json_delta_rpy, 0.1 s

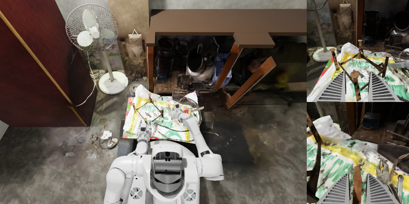R 621 -75 36, 69 27 -67, 37 -93 0, 40. L 405 138 193, 89 0 -46, -1 -100 0, 56. Camera -186 40 1323, 57 3 -82, 3 -100 -2

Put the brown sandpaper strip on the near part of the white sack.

{"right": {"position": {"x": 0.7, "y": 0.6, "z": -6.9}}, "left": {"grip": 0.47}}
